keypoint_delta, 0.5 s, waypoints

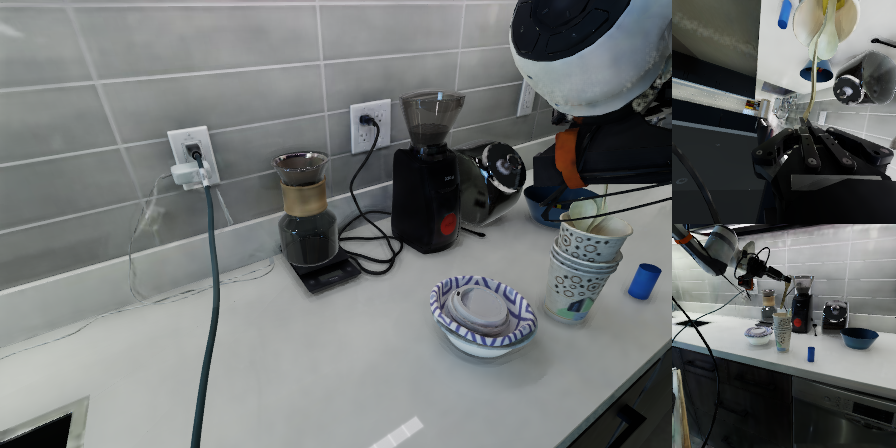R 381 107 457, 69 36 62, -72 24 65, 4. Camera 429, -3 47 88, 100 6 0

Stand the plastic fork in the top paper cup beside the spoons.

R501522470507466505515462501
